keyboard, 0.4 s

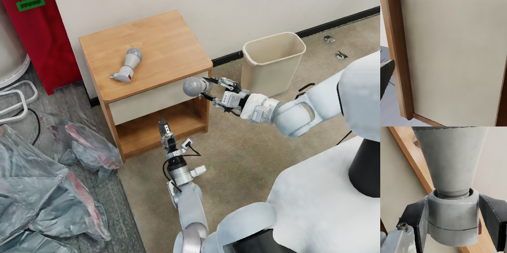R 47 878 760, -82 13 55, 26 -77 57, 44. L -101 1081 776, -35 -47 81, -18 88 44, 101. Camera 1393, 0 82 57, 100 -1 0

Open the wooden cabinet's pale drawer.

R> x44 L> a6 r3 w29
